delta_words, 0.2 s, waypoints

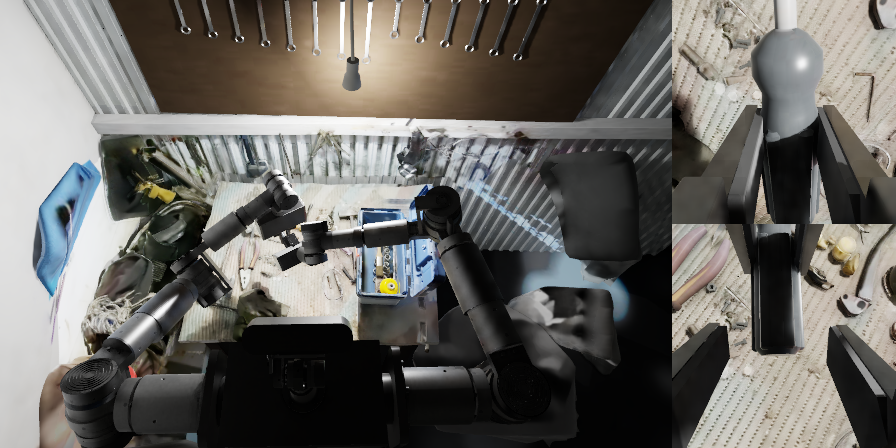R -134 1140 637, -30 79 54, 87 0 49, 39. L -163 1153 684, 0 100 -1, 87 0 50, 18. Camera 1319, 0 84 54, 100 -1 0

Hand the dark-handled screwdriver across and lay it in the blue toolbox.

R up 1 away 1 tipaway 0 close 1 L right 10 up 24 near 13 tipaway 0 close 18
